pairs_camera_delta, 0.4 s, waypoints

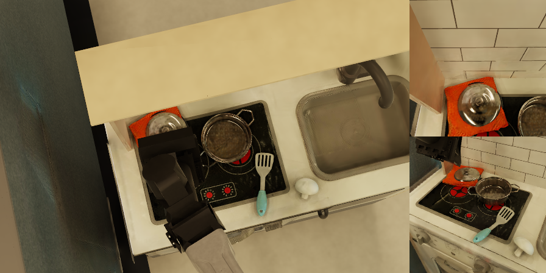R -60 45 1354, -17 -60 78, 97 -23 4, 51. Camera 1438, 0 -18 -98

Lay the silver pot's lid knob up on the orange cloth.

done
